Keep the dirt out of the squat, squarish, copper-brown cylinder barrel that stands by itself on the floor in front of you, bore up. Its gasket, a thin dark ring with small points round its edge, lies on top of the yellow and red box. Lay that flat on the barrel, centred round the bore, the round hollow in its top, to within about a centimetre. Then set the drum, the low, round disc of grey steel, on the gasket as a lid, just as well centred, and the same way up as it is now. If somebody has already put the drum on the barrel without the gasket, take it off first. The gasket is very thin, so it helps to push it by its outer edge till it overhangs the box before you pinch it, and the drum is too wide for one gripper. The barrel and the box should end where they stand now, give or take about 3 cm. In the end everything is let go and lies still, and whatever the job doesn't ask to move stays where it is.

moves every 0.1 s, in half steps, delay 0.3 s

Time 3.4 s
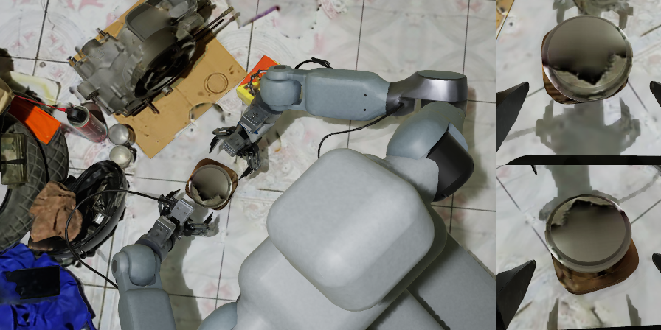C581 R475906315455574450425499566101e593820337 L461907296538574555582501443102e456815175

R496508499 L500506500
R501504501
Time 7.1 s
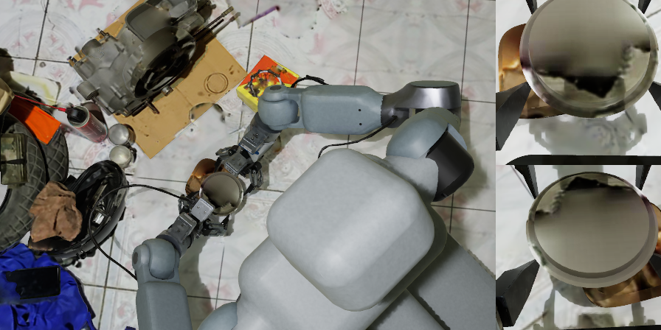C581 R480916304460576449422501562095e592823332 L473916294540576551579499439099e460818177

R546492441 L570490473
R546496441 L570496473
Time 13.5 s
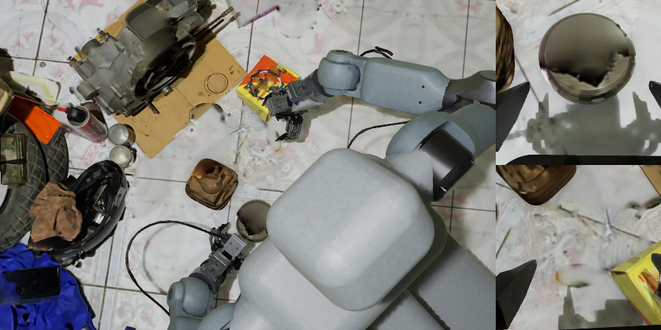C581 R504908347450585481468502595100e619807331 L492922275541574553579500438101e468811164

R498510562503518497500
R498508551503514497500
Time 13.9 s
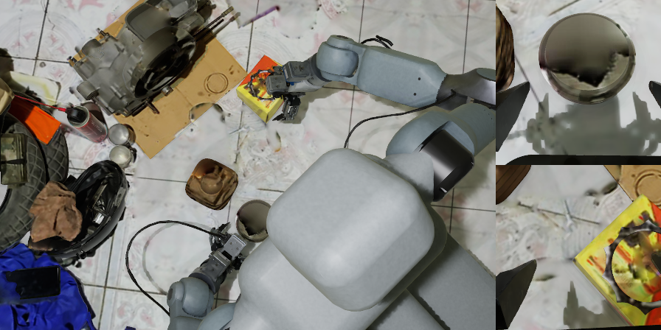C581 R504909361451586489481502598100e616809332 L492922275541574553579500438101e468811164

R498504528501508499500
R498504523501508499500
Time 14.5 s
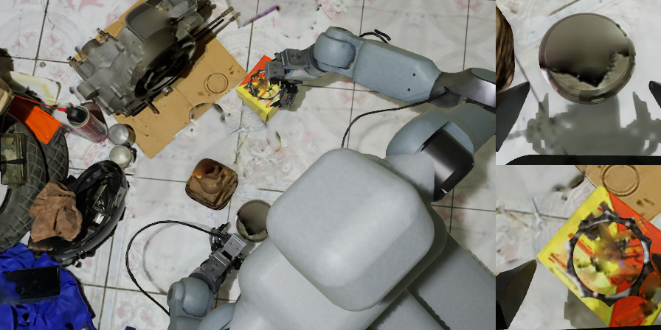C581 R504911370452588495491500600100e613811333 L492922275541574553579500438101e468811164

R499504516501506499500e494498509
R499500510
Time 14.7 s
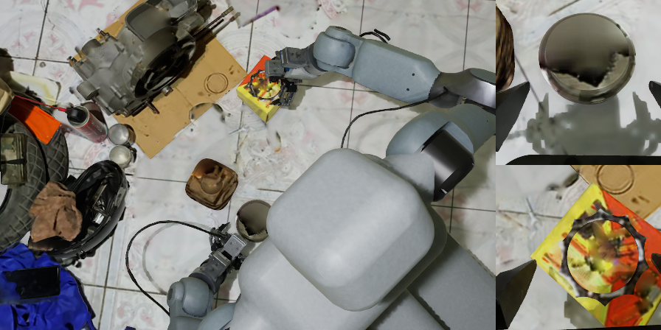C581 R504912372453588496493500600100e613812332 L492922275541574553579500438101e468811164

R500500503
hold
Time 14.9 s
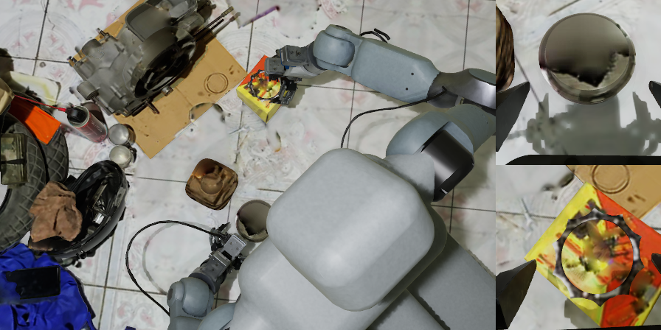C581 R504912373453588497495500600100e612812333 L492922275541574553579500438101e468811164

hold
hold
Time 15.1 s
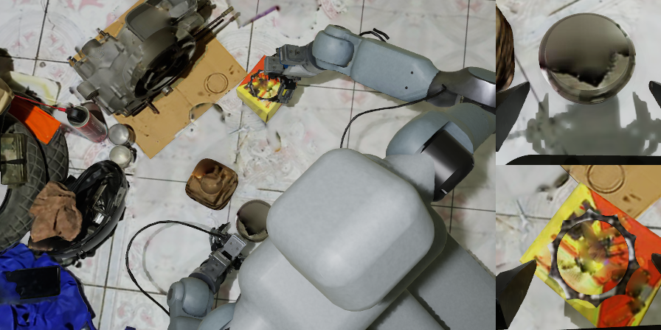C581 R504912374453588498496500600100e612812333 L492922275541574553579500438101e468811164

R500504503
R499510501500498500500
R499516501
R497516500
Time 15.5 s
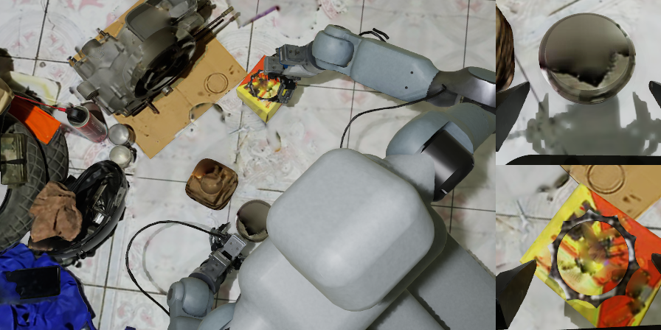C581 R504912374453588498496500600100e612812333 L492922275541574553579500438101e468811164

R499516499
R497516500
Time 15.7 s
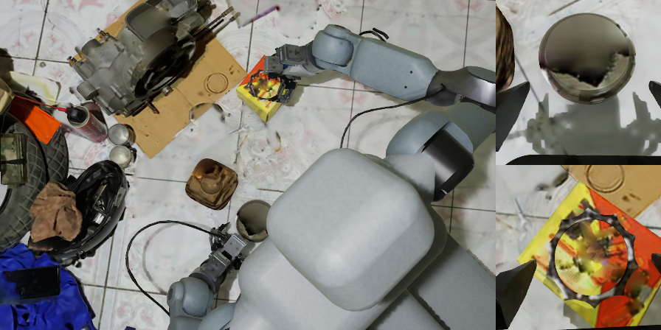C581 R504913375453588498495500600100e612812334 L492922275541574553579500438101e468811164

R499510501
R500508500
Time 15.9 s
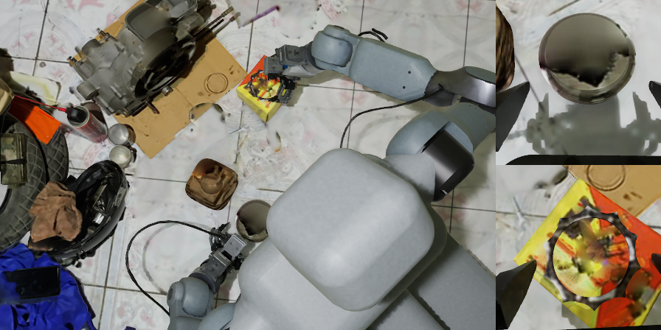C581 R504915374453588498495500600100e611812334 L492922275541574553579500438101e468811164

R500508500
R499508499
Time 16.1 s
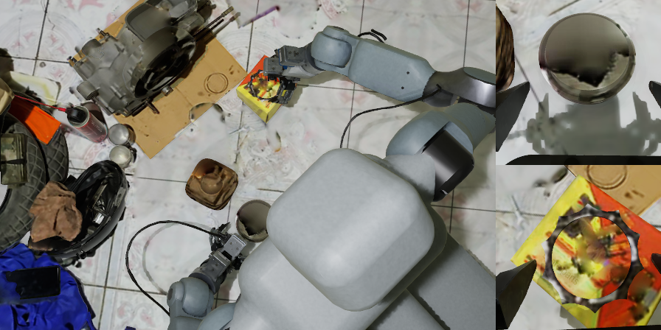C581 R504916374453588498495500600100e610813334 L492922275541574553579500438101e468811164

R497506500
R497506500
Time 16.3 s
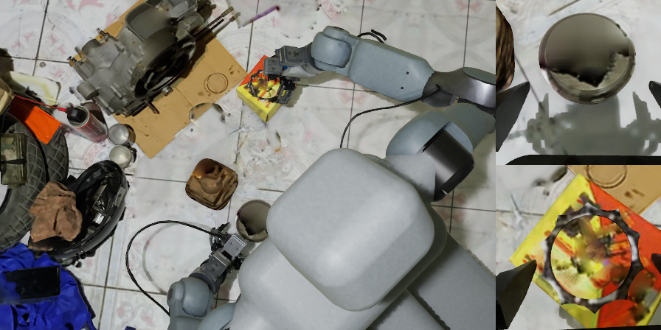C581 R504917375453588498495500600100e610813333 L492922275541574553579500438101e468811164

R500508500
R499508499e497496509
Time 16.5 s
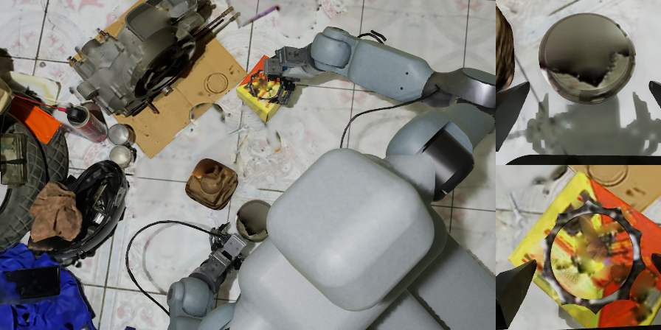C581 R504917374453588498495500600100e610813333 L492922275541574553579500438101e468811164

R499508499e497496509
R500500500
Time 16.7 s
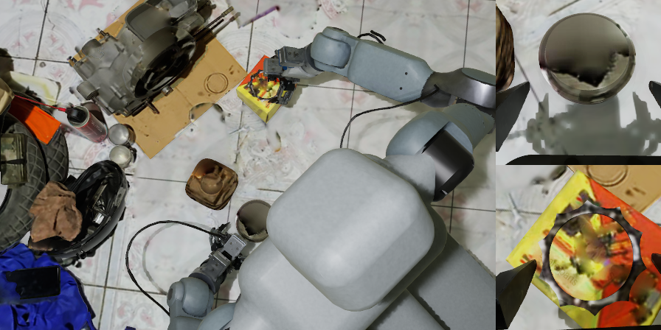C581 R504918375453588498495500600100e609814333 L492922275541574553579500438101e468811164

R500500500
hold
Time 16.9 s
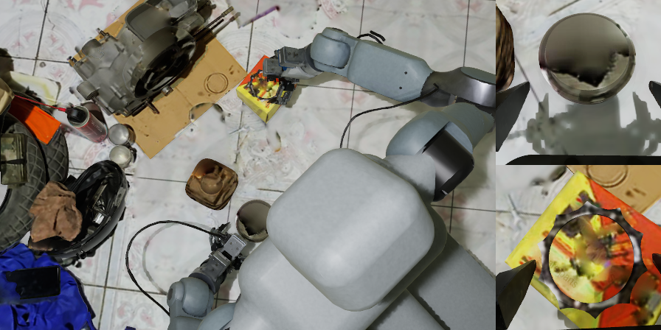C581 R503918375453588498495500600101e609813334 L492922275541574553579500438101e468811164

hold
R500502500500500500494
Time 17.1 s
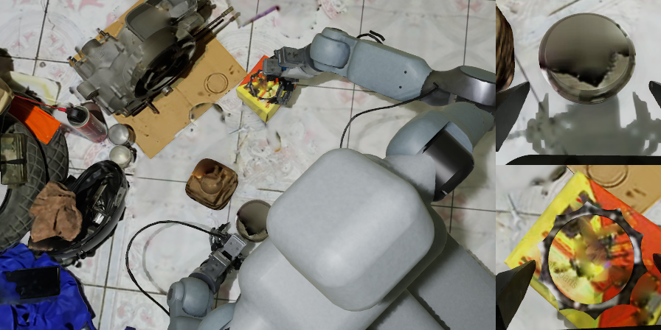C581 R503918375453588498495500600101e609813334 L492922275541574553579500438101e468811164

R501500499500500500494
R501500499500500500488
R501502499500500500488
R501502499500500500488
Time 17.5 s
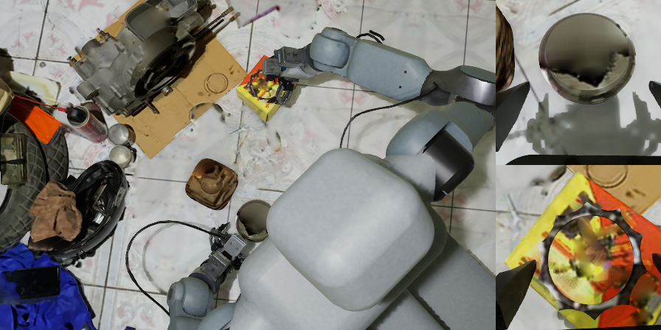C581 R503918375453588498495500600099e609813335 L492922275541574553579500438101e468811164

R503504497500500500488
R503498497500500500488
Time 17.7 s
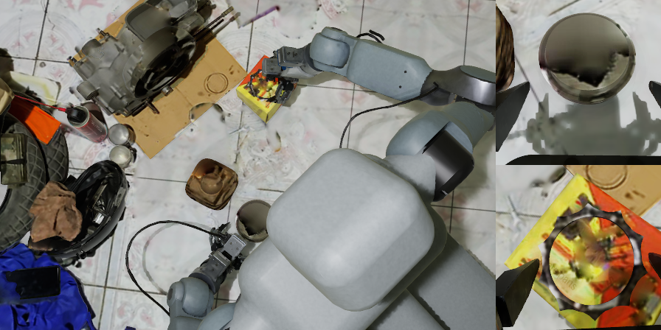C581 R503918375453588498495500600096e609813335 L492922275541574553579500438101e468811164

R504490499499500499494
R501472499499500499494
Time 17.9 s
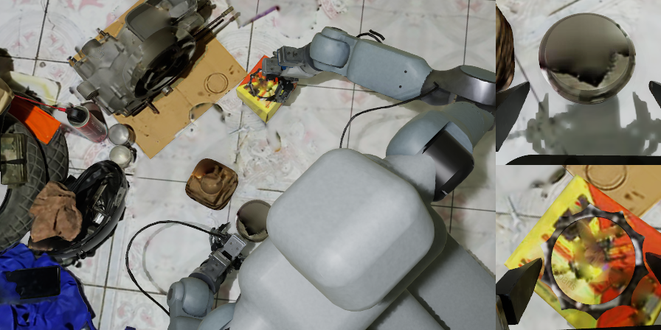C581 R502918375452588498495499600091e609813335 L492922275541574553579500438101e468811164

R499456501500500500494
R494466503501500501504
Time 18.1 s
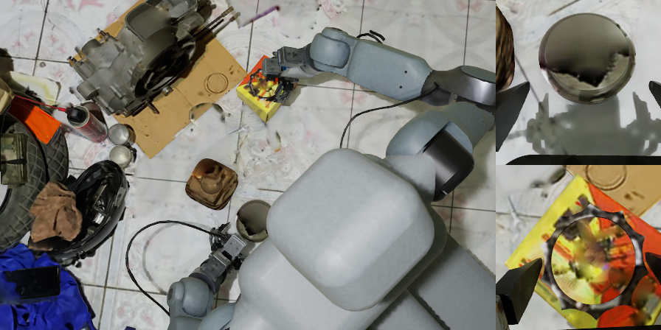C581 R503917375453588498495500600091e610813335 L492922275541574553579500438101e468811164

R493484502
R497496500
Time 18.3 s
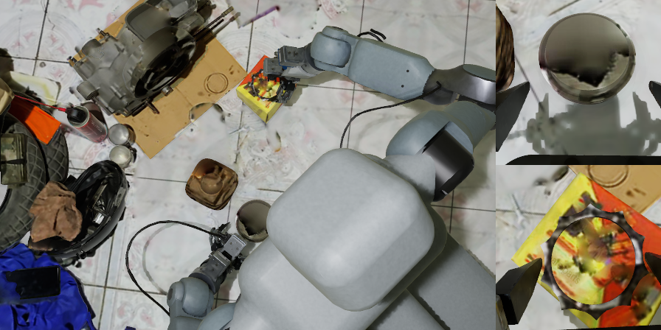C581 R504915374454589497495500600091e611812335 L492922275541574553579500438101e468811164

R497496500
R497496500
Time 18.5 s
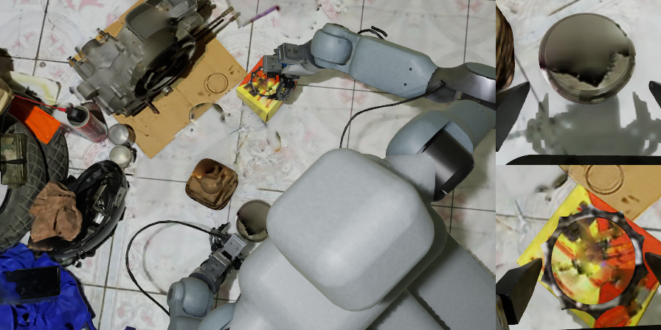C581 R503912375453588498495500600091e612811335 L492922275541574553579500438101e468811164

R497496500
R499498501
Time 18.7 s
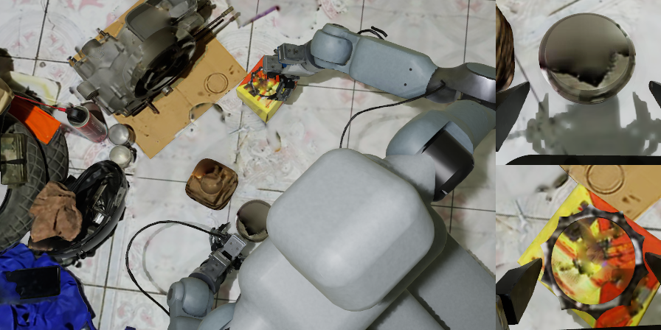C581 R503912374454589498495500600091e612811335 L492922275541574553579500438101e468811164

hold
hold
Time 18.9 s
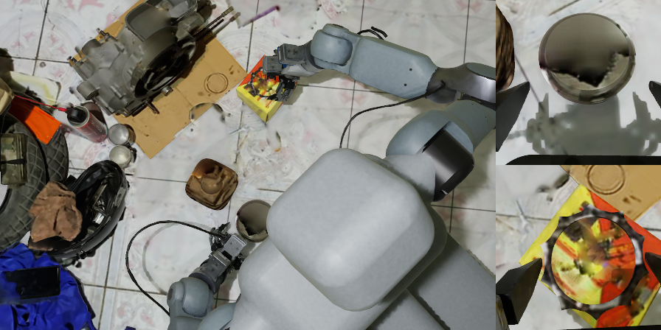C581 R503912374453588498495500600091e612811335 L492922275541574553579500438101e468811164

R490496482501492501500
R480492464501486501500
R469492443499482501500
R462492436499482501500
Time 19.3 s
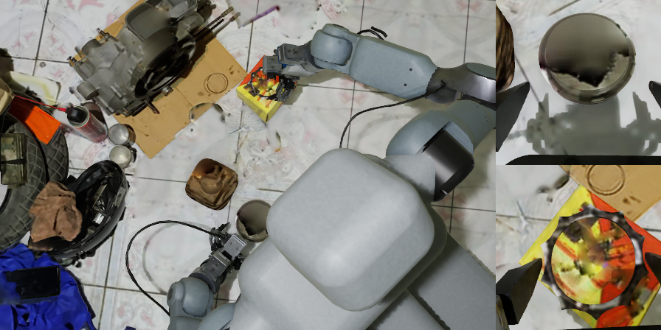C581 R503912374453588498494500600091e612811335 L492922275541574553579500438101e468811164

R462492433500482500500
R461494429499482501500
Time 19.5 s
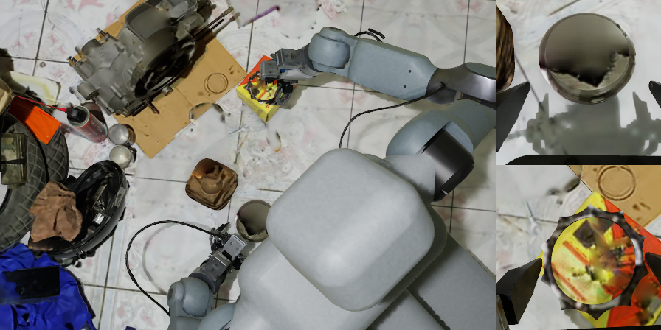C581 R501911370453588495489499599091e611811336 L492922275541574553579500438101e468811164

R461496431499482501500
R462498433500482500500
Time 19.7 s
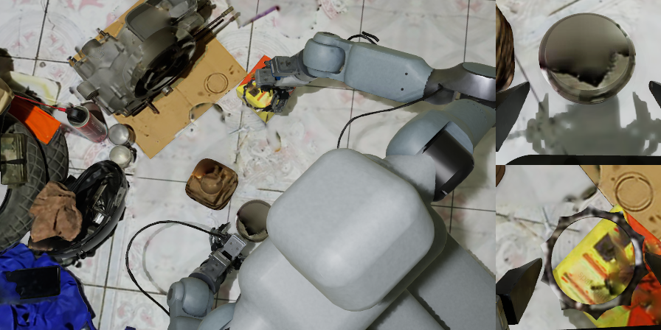C581 R498911364454588493483499599091e610811336 L492922275541574553579500438101e468811164

R462496433500482500500
R461496431499482501500
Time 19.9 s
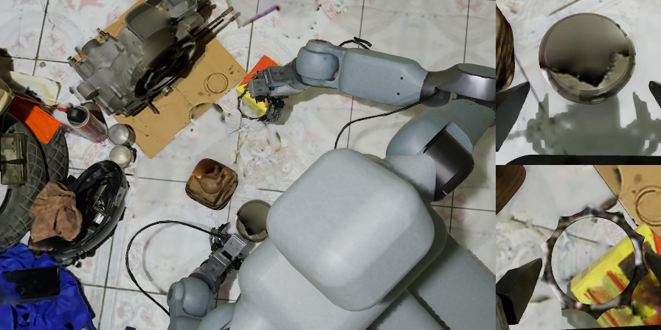C581 R494910357454588490477499597091e609812336 L492922275541574553579500438101e468811164

R462498433499482501500
R462502433500482500500
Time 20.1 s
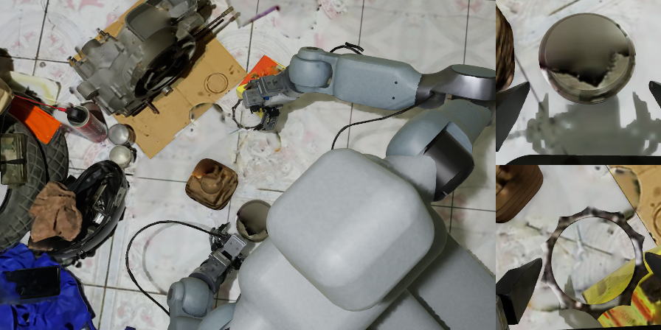C581 R491910351455588487471499596091e607813337 L492922275541574553579500438101e468811164

R462504433500482500500
R462502433499482501500
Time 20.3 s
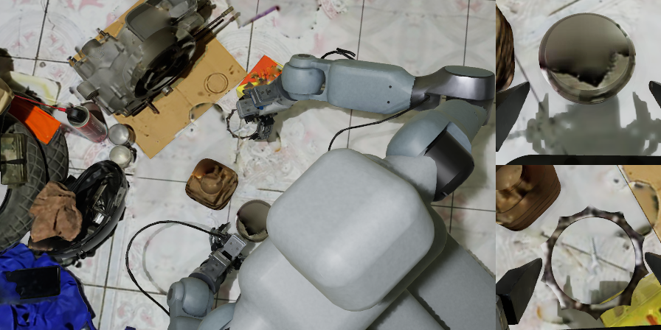C581 R487910344456588484465499594091e604815337 L492922275541574553579500438101e468811164

R463506434499482501500
R463512434500482500500
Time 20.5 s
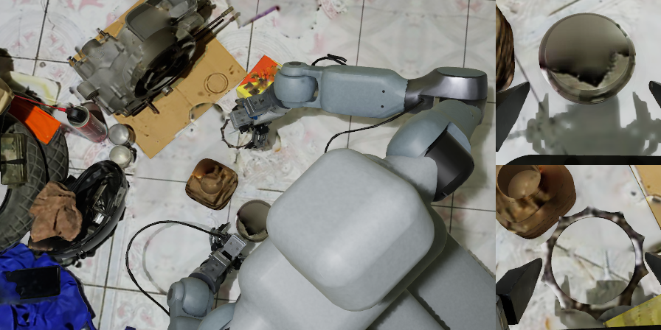C581 R483911337457588481459499591091e601816337 L492922275541574553579500438101e468811164

R466514434500482500500
R469518440499484499500
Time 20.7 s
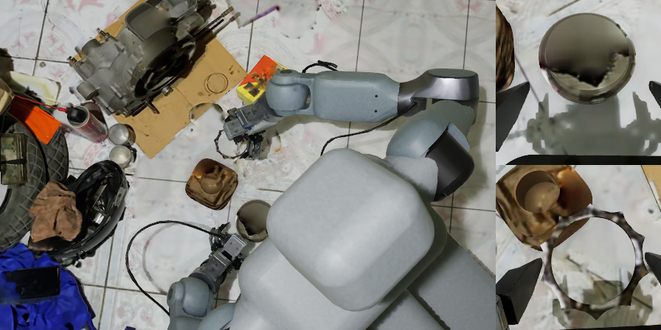C581 R480911331458588478453499588091e598818337 L492922275541574553579500438101e468811164

R474520450499486499500
R477518458500488500500
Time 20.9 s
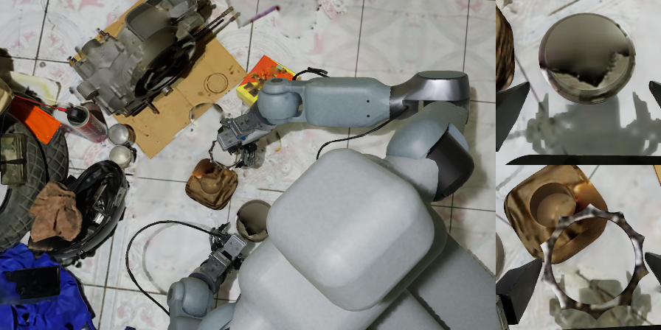C581 R476912324459588476448499585091e594820337 L492922275541574553579500438101e468811164

R482516466500490500500e474516483
R485512472500492500500e480516483
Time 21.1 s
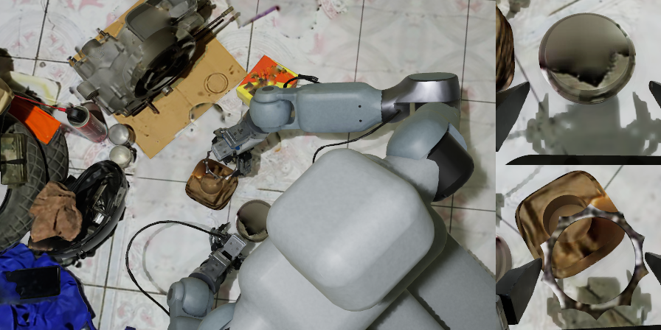C581 R473914318461588473443500582091e590822336 L492922275541574553579500438101e468811164

R488510478500494500500
R493510482500494500500
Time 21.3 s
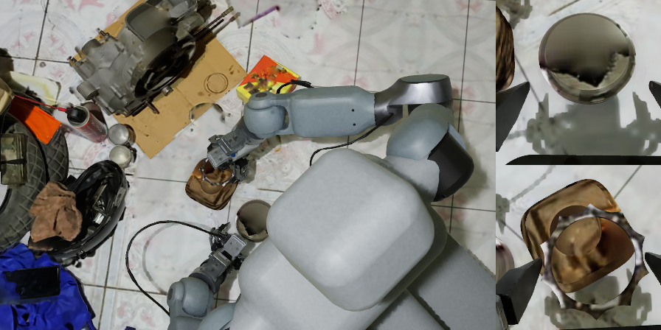C581 R471915315462588472440499580091e587823335 L492922275541574553579500438101e468811164

R493506485500494500500
R491506486500494500500
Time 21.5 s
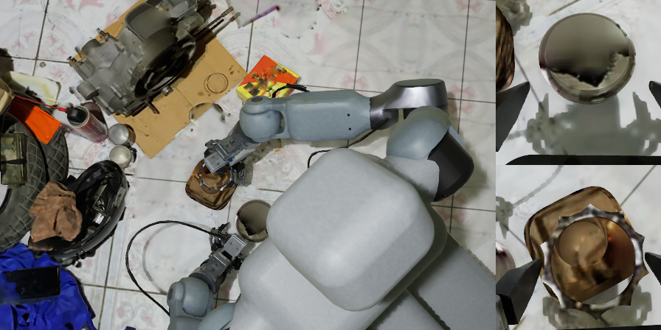C581 R470916312462588471438499579091e585825334 L492922275541574553579500438101e468811164

R491506486500494500500
R493506485500494500500
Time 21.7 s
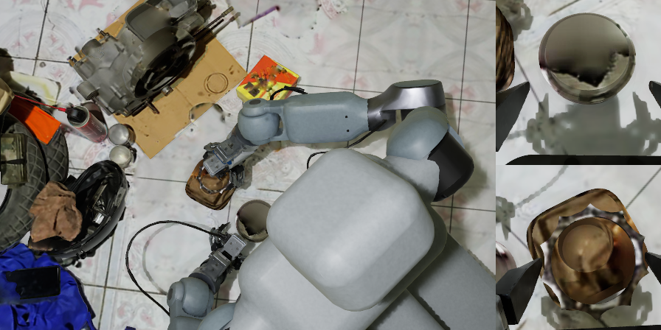C581 R469917310463588470437499577091e584825334 L492922275541574553579500438101e468811164

R493504487e490510485
R496502493e494508486
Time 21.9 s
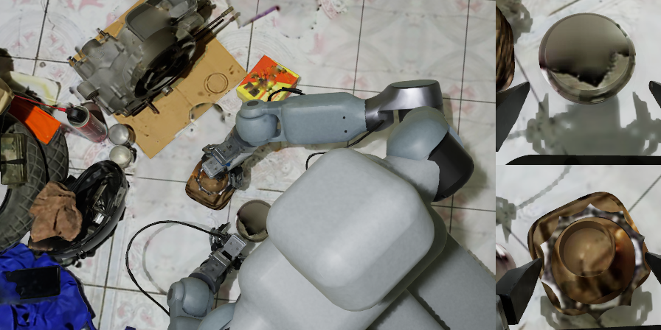C581 R468918309463588470435499576091e583825334 L492922275541574553579500438101e468811164

R499500496
hold
